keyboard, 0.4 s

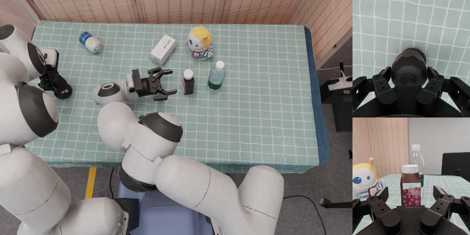R -26 952 485, 98 -1 21, 21 0 -98, 85. L -543 967 500, 1 100 0, 5 0 -100, 69. Camera 1071, -1 95 32, 100 1 0

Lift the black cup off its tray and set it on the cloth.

L> a3 f21 w86 x40
